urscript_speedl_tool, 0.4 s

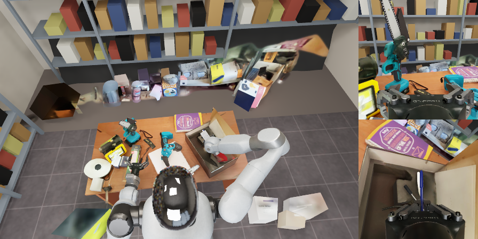R 203 1265 697, 8 79 61, 81 -40 42, 6. L -278 1216 548, 5 25 97, 100 0 -5, 102. Camera 1393, -1 83 56, 100 1 0

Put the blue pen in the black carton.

speedl(in_tool([-0.002, 0.068, 0.109, 0.00, 0.00, 0.00]), a=5) # right
rq_move(255) # right
speedl(in_tool([0.000, 0.000, 0.000, 0.00, 0.00, 0.00]), a=5) # left
rq_move(0) # left
